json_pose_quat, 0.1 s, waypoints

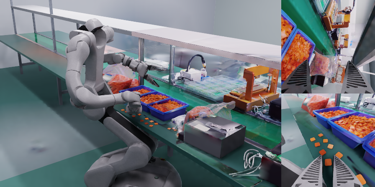R 217 108 26, -30 72 -62, 92 39 0, 33. L 371 246 257, 94 -3 -34, 34 1 94, 119. Camera 908 -1672 869, -32 88 -34, 94 34 0
{"right": {"position": [0.217, 0.108, 0.026], "rotation": [0.364, -0.499, -0.749, -0.241], "gripper": 0.033}, "left": {"position": [0.371, 0.246, 0.257], "rotation": [0.416, 0.584, 0.575, 0.394], "gripper": 0.119}}

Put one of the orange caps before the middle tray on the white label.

{"right": {"position": [0.218, 0.109, 0.021], "rotation": [0.366, -0.489, -0.755, -0.236]}}
